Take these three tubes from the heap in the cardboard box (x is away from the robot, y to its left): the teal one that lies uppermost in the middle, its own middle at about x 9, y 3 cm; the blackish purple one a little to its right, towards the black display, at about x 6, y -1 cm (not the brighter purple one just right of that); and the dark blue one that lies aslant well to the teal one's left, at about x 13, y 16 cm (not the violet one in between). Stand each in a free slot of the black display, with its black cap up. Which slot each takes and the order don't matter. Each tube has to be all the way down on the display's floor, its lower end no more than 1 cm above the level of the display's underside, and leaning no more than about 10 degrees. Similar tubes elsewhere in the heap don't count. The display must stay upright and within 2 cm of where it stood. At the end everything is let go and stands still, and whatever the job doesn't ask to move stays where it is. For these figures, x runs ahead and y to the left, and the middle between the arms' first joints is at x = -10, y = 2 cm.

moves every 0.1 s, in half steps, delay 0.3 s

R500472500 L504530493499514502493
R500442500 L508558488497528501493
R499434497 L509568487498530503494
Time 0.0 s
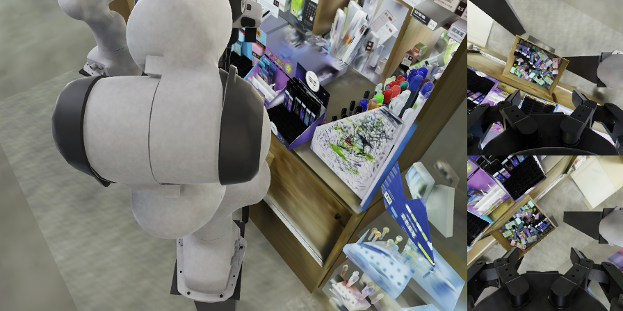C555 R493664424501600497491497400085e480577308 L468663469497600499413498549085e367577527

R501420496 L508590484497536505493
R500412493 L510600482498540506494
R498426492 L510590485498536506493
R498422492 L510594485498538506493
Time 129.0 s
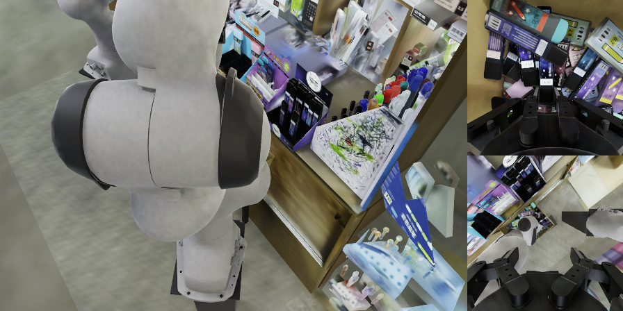C555 R493630424501600497491497400085e480577307 L492794448497600497428500569021e462630466

L495444487537500462490
L493444486536500461490
L495448489535500463490
L499454494535500463490
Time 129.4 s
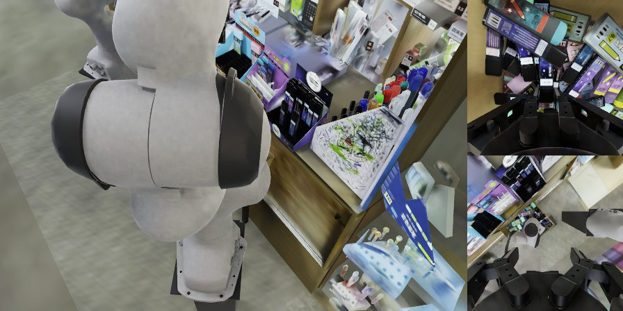C555 R493630424501600497491497400085e480577307 L492790448508599510428499569021e449628452

L507474500526500472490
L517492504516500480490
L523506506506500487490
L525512510503500492490
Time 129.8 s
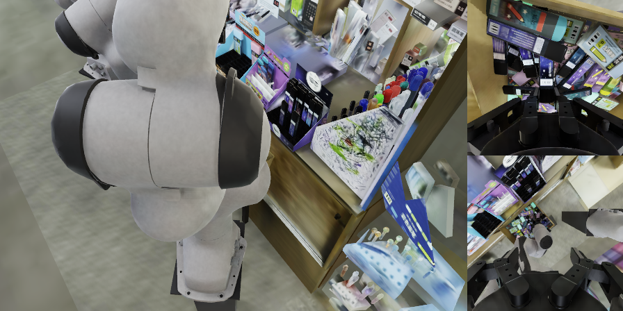C555 R493630424501600497491497400085e480577307 L489781446521594525428498569021e423627436

L526510508502498494490
L523508501
L519510493
L512510489
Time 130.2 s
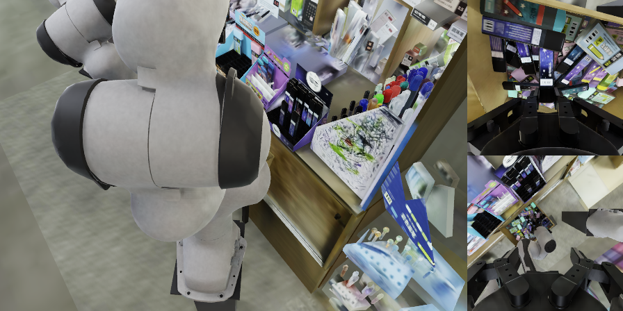C555 R493630424501600497491497400085e480577307 L489779447527591531428498569021e412630432

L505510489
L503506492
L499502497
hold
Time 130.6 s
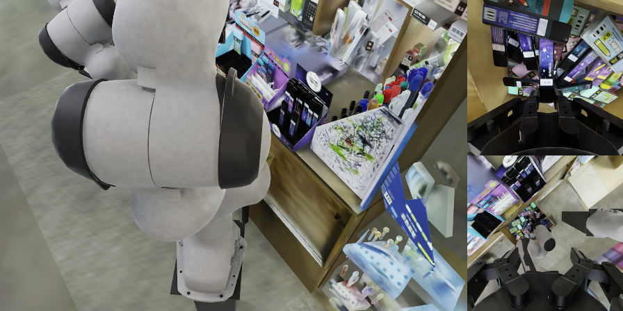C555 R493630424501600497491497400085e480577307 L491780447529590532427500568021e413632432

L497496501
L499494502
L499494502
L499496502
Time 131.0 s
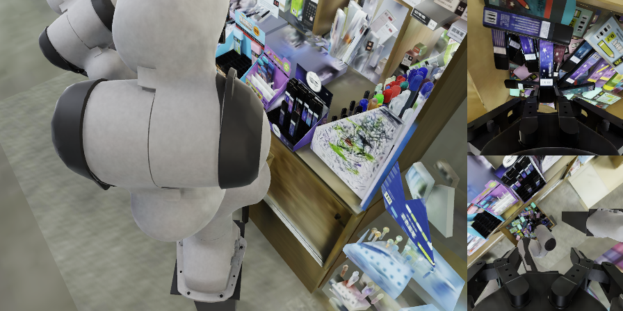C555 R493630424501600497491497400085e480577307 L491781446529590532428500569021e412634431

L498496503
L496496502
L496496502
L496498502
L496498502
L496498502
L496496502
L497496501
L497496501
L498496499
L498496499
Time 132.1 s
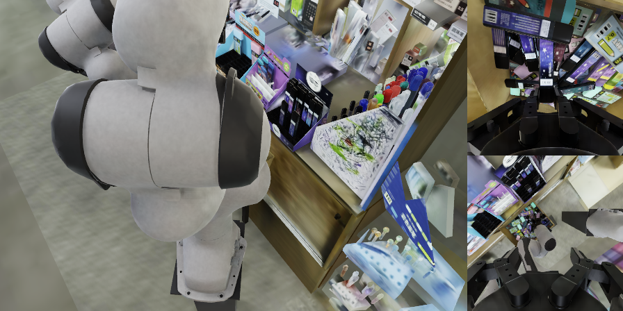C555 R493630424501600497491497400085e480577307 L492781446530590532428500569021e412634431

L510490509
L522484522
L531478533
L536478539
L520486545491506510490
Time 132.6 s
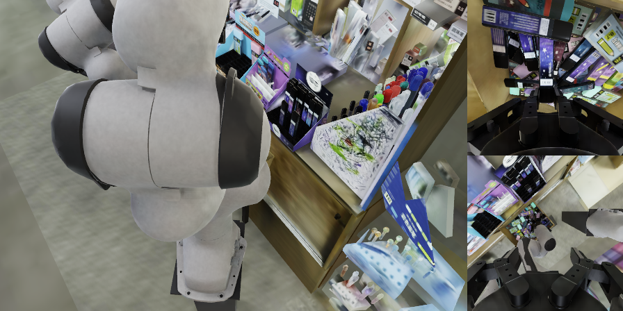C555 R493630424501600497491497400085e480577307 L492780447530590532428500569021e412634431

L505494549483512518490
L483502554475518526490
L468506555470520533490
L458512551467522535490
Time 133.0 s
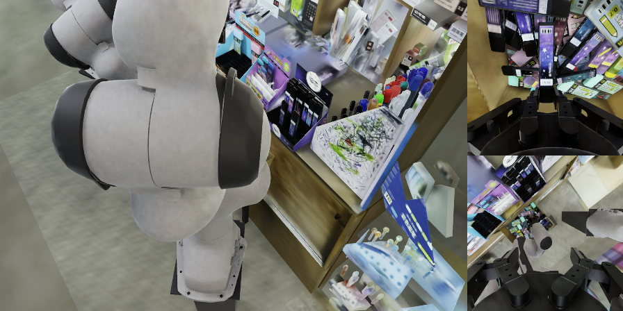C555 R493630424501600497491497400085e480577307 L496778453531590531429500570021e419631434

L458514541467520531490
L467510524473514523490
L469518513479512517490
L470522501482512512490
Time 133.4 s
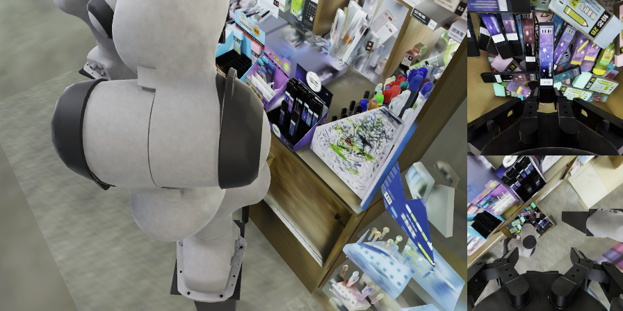C555 R493630424501600497491497400085e480577307 L492781462521596520436498577021e441623447

L471524493483512510490
L476526493486510510490
L486524495488506507490
L496528495491504503490
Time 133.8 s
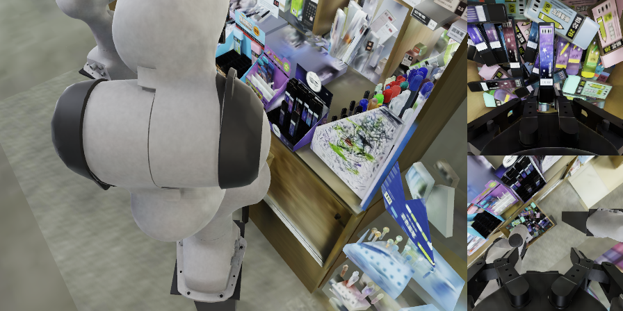C555 R493630424501600497491497400085e480577307 L486783469510599508443499582021e458620465

L503530492493502500490
L502532489
L503536488
L507538486
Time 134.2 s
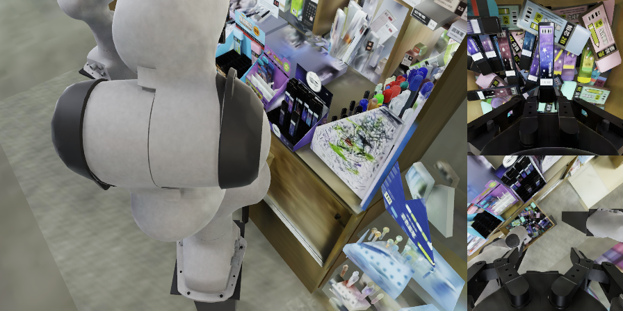C555 R493630424501600497491497400085e480577307 L483784469506600504445500584021e462621470

L512538486
L515534486
L516530484
L516526484
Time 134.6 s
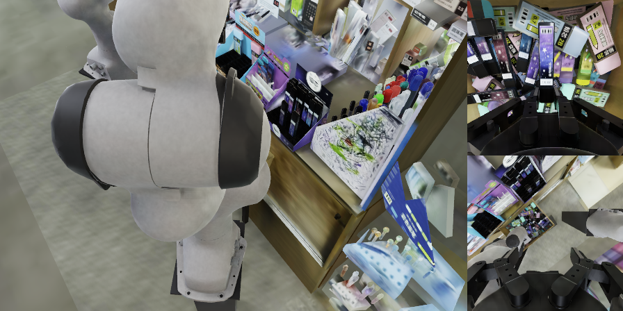C555 R493630424501600497491497400085e480577307 L482786470506600504445500584021e462622470

L515524486
L515524486
L515524486
L512522489
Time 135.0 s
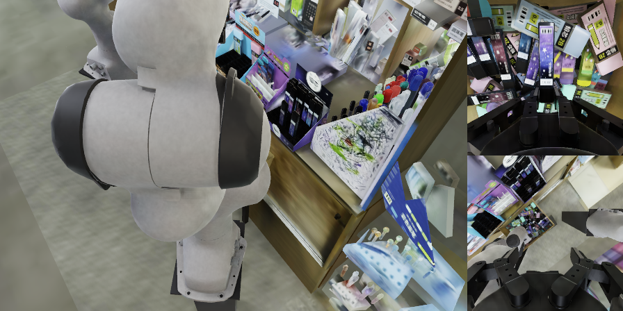C555 R493630424501600497491497400085e480577307 L482787470506600504446500584021e463624470

L508518491
L505510496
L502502497
hold
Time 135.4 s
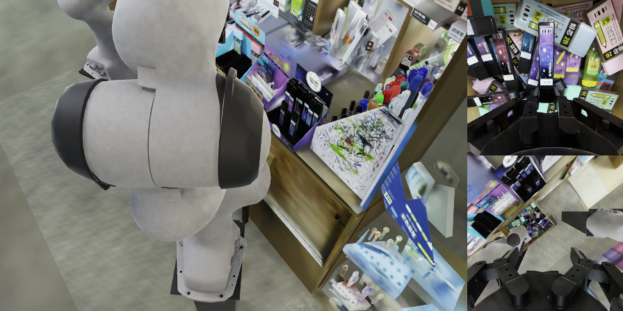C555 R493630424501600497491497400085e480577307 L483789468507600503447501585021e464626470

L502498497
L499498497
hold
L496498502
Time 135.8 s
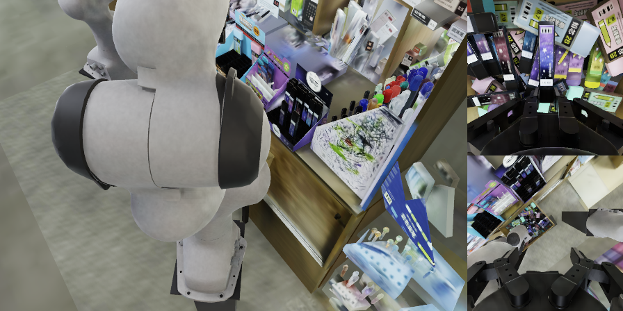C555 R493630424501600497491497400085e480577307 L484790468507600501446503584021e465627471

L496498502
L496498502
L496498502
L496498502
L496498502
L496498502
L496498502
L498498503
L498498503
L499498504
L499498504
L499498504
L501498503
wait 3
L502500501499500502490
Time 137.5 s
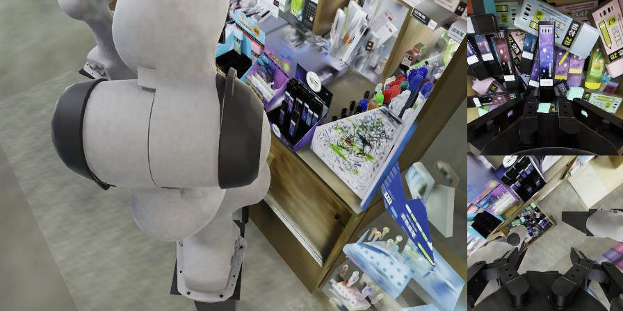C555 R493630424501600497491497400085e480577307 L483791468507600501445503584021e465627471

L502502501497500505490
L500504500496500507490
L500506500494500508490
L503506499496498507520
L503504495496498507520
L502504489497498505520
L502504487495498504513
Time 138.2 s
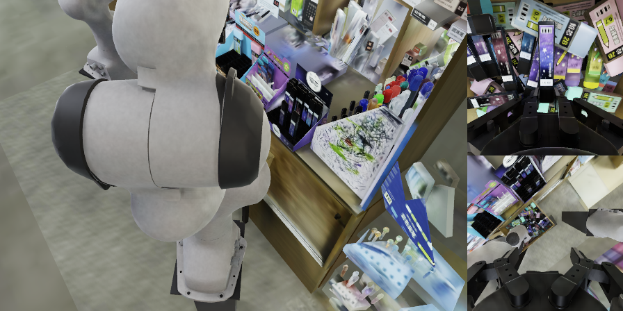C555 R493630424501600497491497400085e480577307 L483791469505600501446502584021e465627472

L503502485
L506502487
L507502493
L506502499
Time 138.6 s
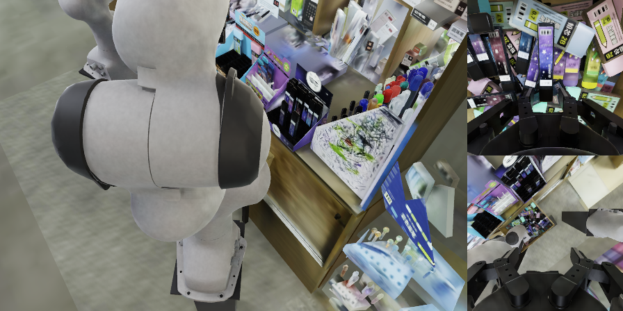C555 R493630424501600497491497400085e480577307 L483791469504600501446502584041e466627474

hold
hold
hold
hold
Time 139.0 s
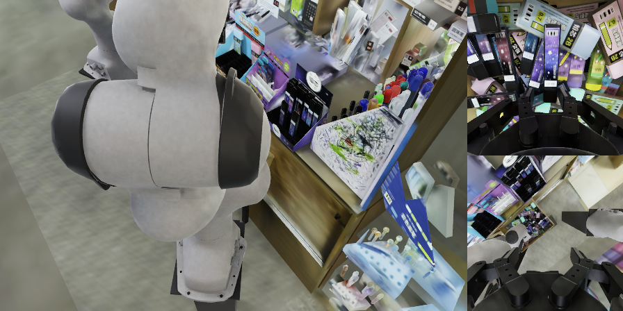C555 R493630424501600497491497400085e480577307 L483791468503600499444503583041e467627475

hold
L489502495501502503500
L476502489
L479502488
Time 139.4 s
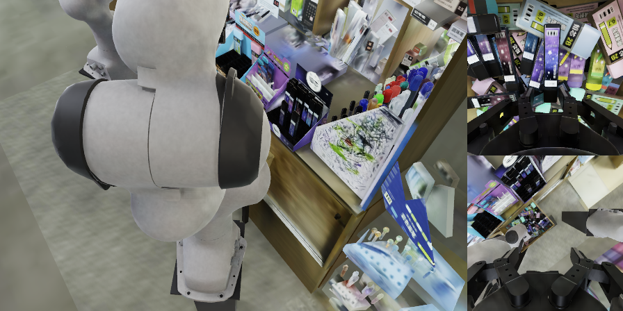C555 R493630424501600497491497400085e480577307 L484791468503600499445503583041e467627476

L476502486501500503500
L473502489
L472502491502498504500
L477502494
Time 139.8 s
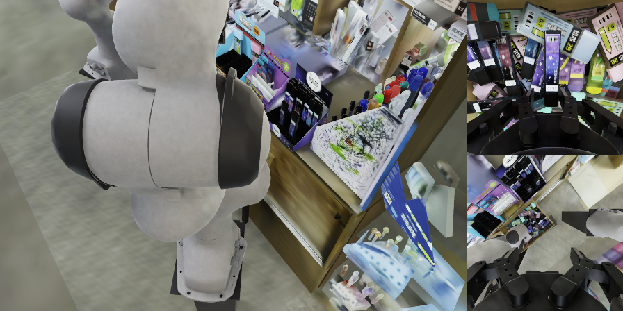C555 R493630424501600497491497400085e480577307 L482792466502600498446502584041e467628475

L477500494
L479500495
L476500493
L474500492502496501500
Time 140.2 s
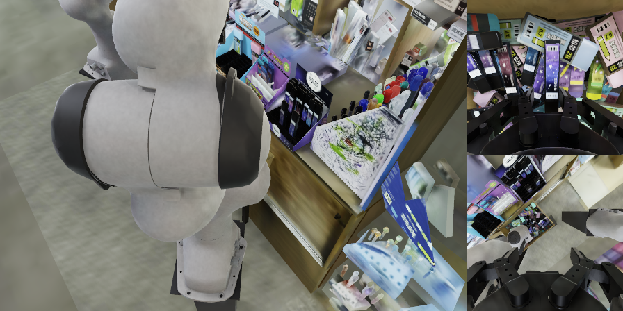C555 R493630424501600497491497400085e480577307 L479792464500600498447502585041e467628475

L477500494
L483500496
L489500502503494499500
L492500502503494499500
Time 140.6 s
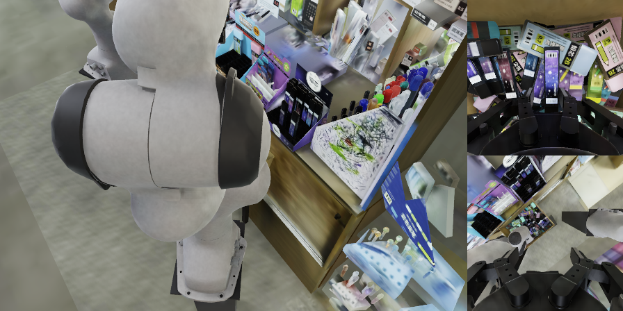C555 R493630424501600497491497400085e480577307 L477792463498600498447501585041e466628474

L492500502503494499500
L492500502503494499500
L493500503
L495500504
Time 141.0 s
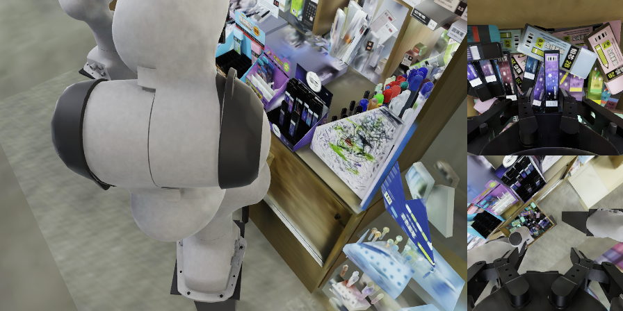C555 R493630424501600497491497400085e480577307 L476792462498600497447501585041e466628474

L499500504
L503498507
L504498505
L505498503
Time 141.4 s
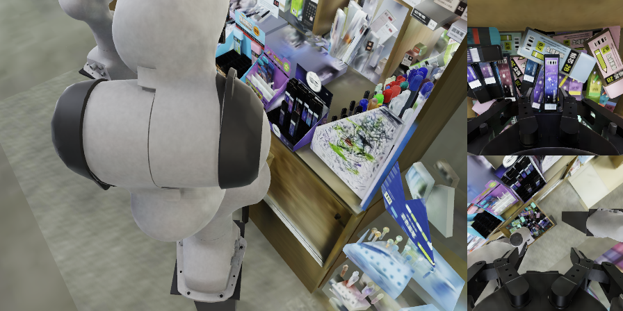C555 R493630424501600497491497400085e480577307 L475792462498600498446500584041e466628473

hold
hold
hold
hold
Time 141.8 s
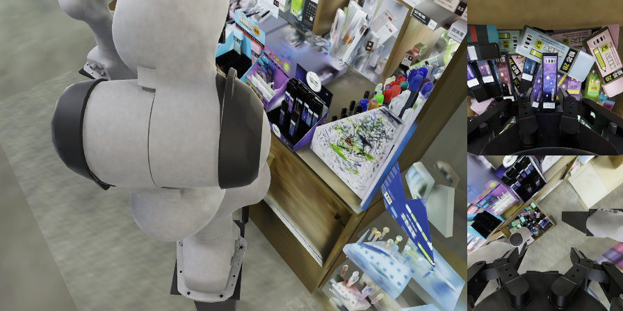C555 R493630424501600497491497400085e480577307 L475792463498600499445500584041e465628472

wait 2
L497500501500502500460
L498500503500502500460
L497500505500502500460
L497500508500502500475
L498502506500502500478
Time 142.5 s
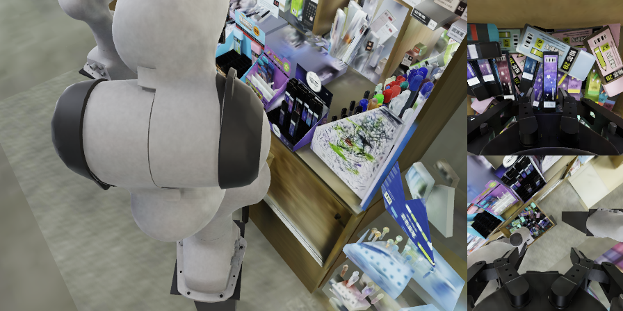C555 R493630424501600497491497400085e480577307 L476792463498600499445500583033e465628472

L498502506500502500478
L499502504500502500478
L499502504
L499502504
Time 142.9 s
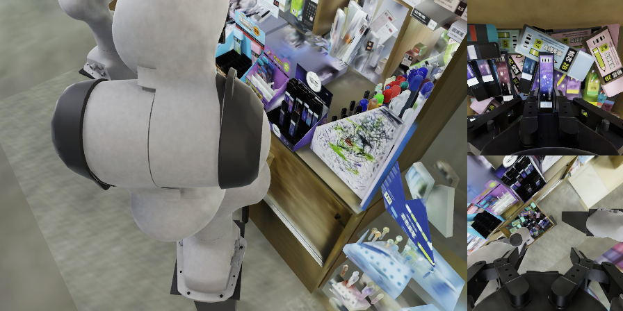C555 R493630424501600497491497400085e480577307 L475792463499600499445500583021e465628472

L501502503
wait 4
L499454497
L499408494
L503364492502498497490
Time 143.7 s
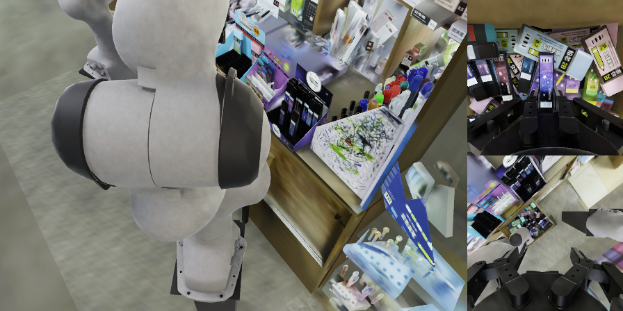C555 R493630424501600497491497400085e480577307 L475792464499600499445500584021e465627472

L506328492504498493490
L500356493505498496490
L504352498510494485490
L511354502516490472490
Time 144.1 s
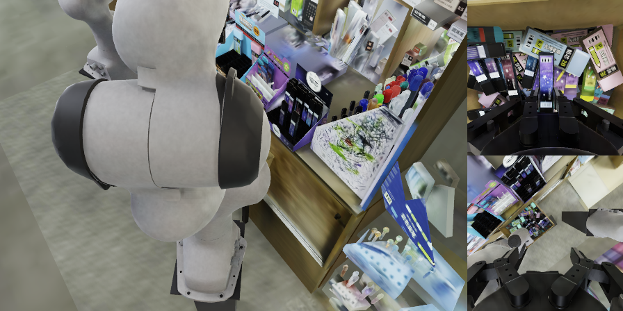C555 R493630424501600497491497400085e480577307 L476787463500600498446501584021e464623473

L520348506522486464490
L524342497522486457490
L528344483520486456490
L533352479519486455490e259460421
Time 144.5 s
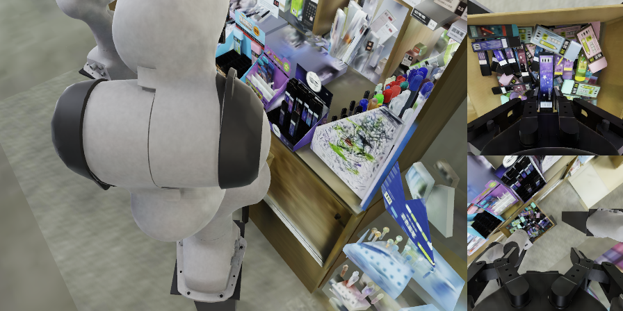C555 R493630424501600497491497400085e480577307 L481765464511599504446503584021e448603469

L546364478520484453490e261500421
L559372477521484451490e264540420
L574380475523486448490e270580415
L590388474525486445490e283622411
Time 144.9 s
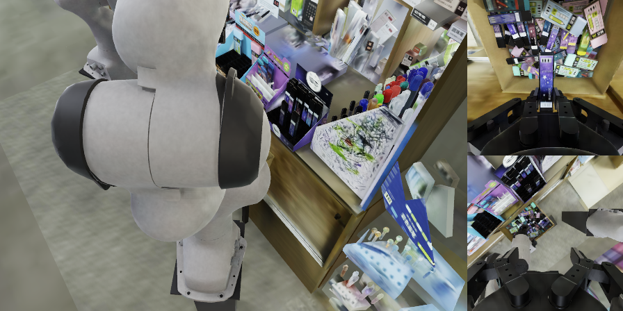C555 R493630424501600497491497400085e480577307 L488745463533593516444506582021e419595456

L599398471528486441490
L602408470530486441490
L604414478532484442490
L605414484532484442490e393712440
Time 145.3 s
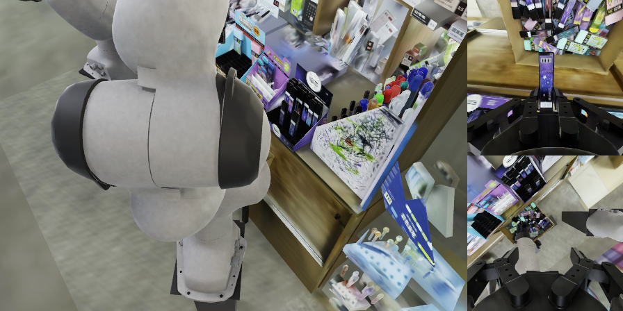C555 R493630424501600497491497400085e480577307 L497727460551583525441512580021e390600447

L601412486529484442490e423712453
L598412487530484445490
L592422489529484447490
L588434492526484447490
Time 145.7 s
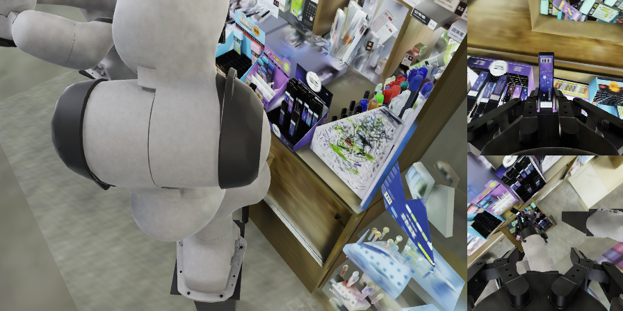C555 R493630424501600497491497400085e480577307 L510713454569563536442518579021e370622438

L565468503519486457490
L547496512514488468490e516610494
L531516521507488478490e521568495
L522526525502490487490
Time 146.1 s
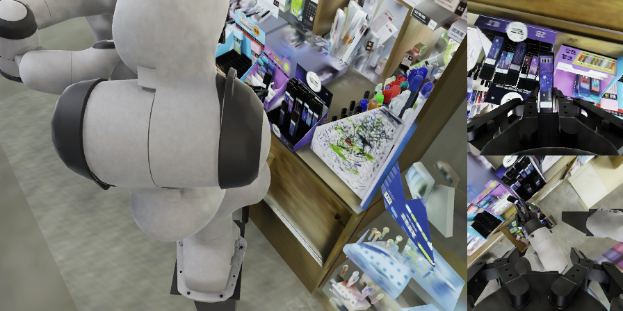C555 R493630424501600497491497400085e480577307 L523701451580540545443523579021e365646435

L516528523498490492490
L515528520498490492490
L517528518498492492490e524510492
L517528518498492492490e526508491
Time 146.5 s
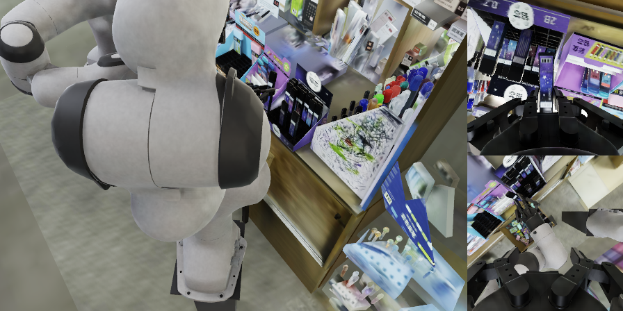C555 R493630424501600497491497400085e480577307 L527701452583529548445526579021e366658434

L515524517499492494490
L512520515498494496490
L511516512499494497490
L508516510
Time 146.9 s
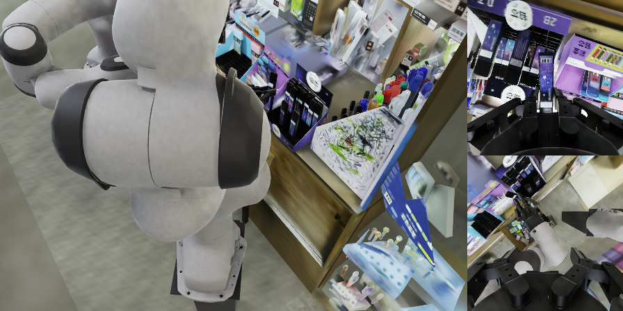C555 R493630424501600497491497400085e480577307 L528702453583526549444528578021e367660434

L507516512
L507516512
L507514512
L506508509
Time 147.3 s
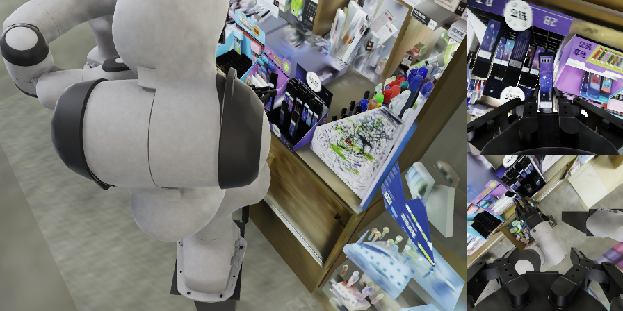C555 R493630424501600497491497400085e480577307 L529703453583526550444529578021e368660434

L504502505
hold
hold
L497498498
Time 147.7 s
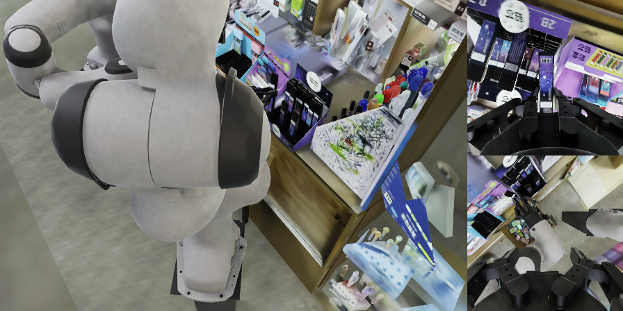C555 R493630424501600497491497400085e480577307 L530705454582525551443530577021e369660433

L497496498
L497496501
L497496501
L497496501
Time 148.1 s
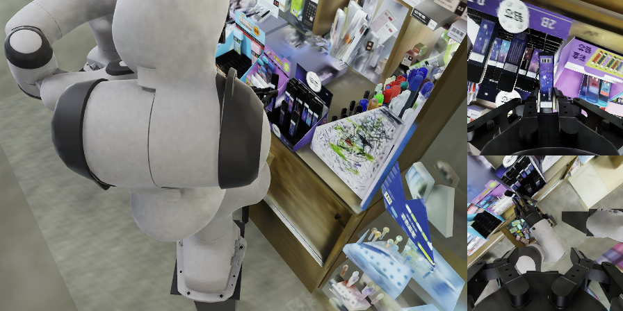C555 R493630424501600497491497400085e480577307 L530705454582525552443530576021e370661433

L497496501
L497496501
L497496501
L497498501
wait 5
L496506502
L496514502501498503490
L496518499e505486496
L497524498e508484496
L497528498
L498532496497498505490
L498532496496498507490
L499528494495498504490
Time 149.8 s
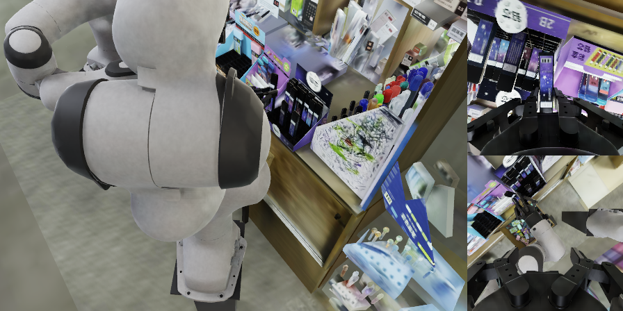C555 R493630424501600497491497400085e480577307 L529706455582523553443529577022e369661433

L502522494495498504490e516476491
L503520492495500504490e516476491
L503518492494500506490
L503518492493498507490
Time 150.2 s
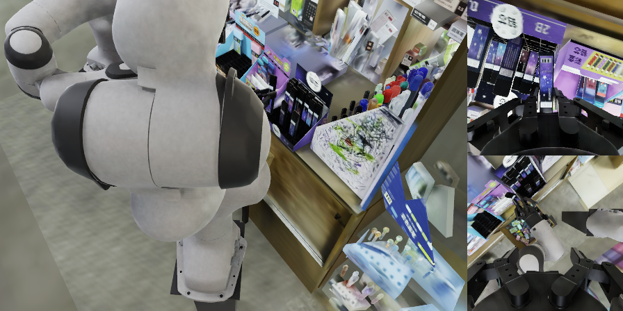C555 R493630424501600497491497400085e480577307 L529708455582523553442528577022e369661433

L503518492493498507490
L503518492493498507490
L503516495496498507490
L502512497497500505490
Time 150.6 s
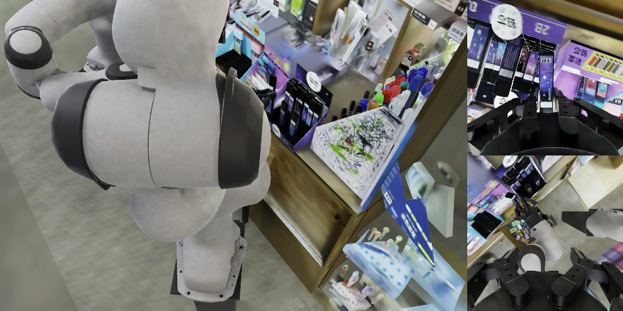C555 R493630424501600497491497400085e480577307 L529708455582522553443528577022e370661433

L501508498
hold
hold
hold
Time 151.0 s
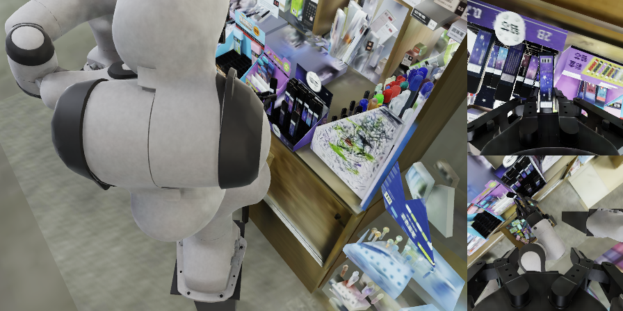C555 R493630424501600497491497400085e480577307 L529710454581526553441529575022e371658432

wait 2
L499498502506502502490
L498496503511504505490
L497496505514504507490
L496496507518504510490
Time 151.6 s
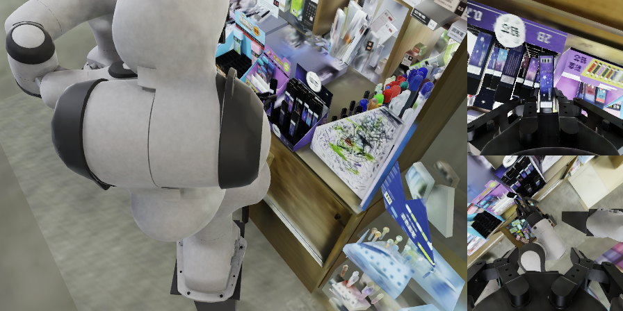C555 R493630424501600497491497400085e480577307 L529710454581527553441529575022e372657432

L496496509513502509490e502480497
L496498509510502507490e502480497
L496498509504500505490
L495498511
